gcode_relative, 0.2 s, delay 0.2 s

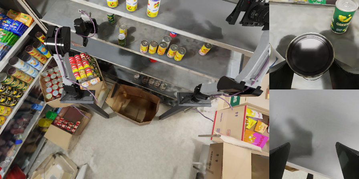R 272 -450 422, 85 -2 -53, -3 -100 -1, 87. L 549 344 81, 96 -20 -19, -20 -98 -1, 58. Camera -248 24 881, 33 -1 -95, 2 -100 2

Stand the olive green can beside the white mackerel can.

T2 G91 G1 X-0.3 Y0.2 Z-3.4 A0.1 B0.1 C0.1 S16.5
